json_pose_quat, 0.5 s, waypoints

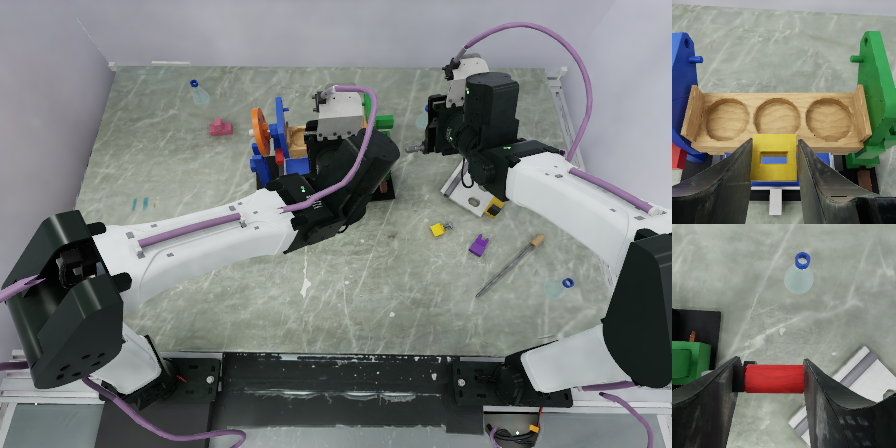R 449 -194 140, 83 14 -54, 17 -98 2, 45. L 378 16 196, 95 13 -28, 13 -99 -2, 30. Camera 1 -1 720, 39 1 -92, 1 -100 0
{"right": {"position": [0.449, -0.194, 0.140], "rotation": [0.034, -0.873, -0.080, -0.480], "gripper": 0.045}, "left": {"position": [0.378, 0.016, 0.196], "rotation": [0.049, -0.799, -0.045, -0.597], "gripper": 0.030}}

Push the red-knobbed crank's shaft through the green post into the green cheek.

{"right": {"position": [0.455, -0.200, 0.153], "rotation": [0.021, -0.864, -0.056, -0.500], "gripper": 0.000}, "left": {"position": [0.384, 0.015, 0.196], "rotation": [0.038, -0.793, -0.056, -0.606], "gripper": 0.000}}
